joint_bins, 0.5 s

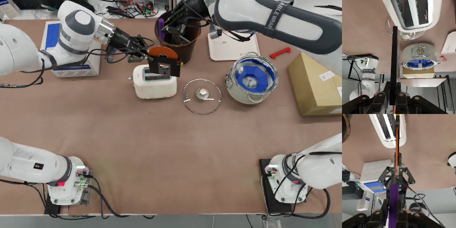R joints 31 -3 15 -105 40 137 122, 427 36 513, 9 73 -67, -99 13 0, 16. L joints -13 0 -14 -124 -68 119 -66, 431 102 344, -20 -82 -54, 98 -21 -3, 9. Camera -94 17 1061, 35 0 -94, -1 -100 -1

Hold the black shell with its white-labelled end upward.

127 135 124 136 127 124 125 0 128 128 128 128 128 128 128 1
